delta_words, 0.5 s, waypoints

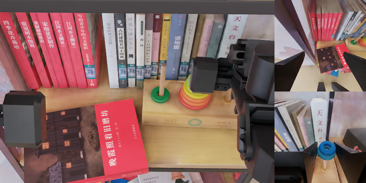R 191 481 419, 8 35 93, 100 1 -9, 34. L -199 381 256, 1 66 75, 100 2 -3, 86. Camera 650, 0 81 58, 100 0 0

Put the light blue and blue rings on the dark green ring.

R left 143 up 5 away 10 ccw 2 close 7 L right 0
